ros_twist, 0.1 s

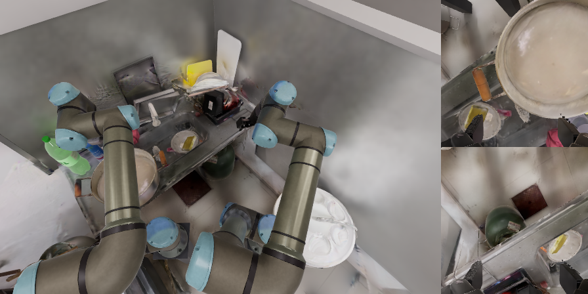R 387 -147 380, 30 20 -93, -15 98 16, 82. L 343 402 371, 15 -11 -98, -8 99 -13, 80. Camera -173 -19 1099, 54 0 -84, -1 -100 -1

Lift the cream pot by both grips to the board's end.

right_twist: {linear: {x: 0.016, y: 0.269, z: -0.094}, angular: {x: 0.30, y: 0.32, z: 0.26}}
right_gripper: {position: 0.068}
left_twist: {linear: {x: -0.095, y: 0.257, z: -0.124}, angular: {x: -0.41, y: 0.31, z: 0.15}}
left_gripper: {position: 0.066}
